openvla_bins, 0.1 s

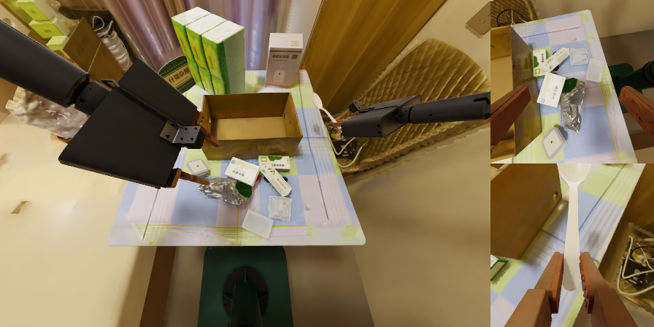R 303 -130 442, -31 -16 94, 86 -46 21, 12. L -68 -6 253, 62 41 67, -18 90 -39, 72. Base. Head 0 66. Camera 494, 0 -41 -91

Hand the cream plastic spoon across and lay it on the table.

128 129 128 128 128 128 22 128 128 128 128 128 128 254 128 128 128 128 128
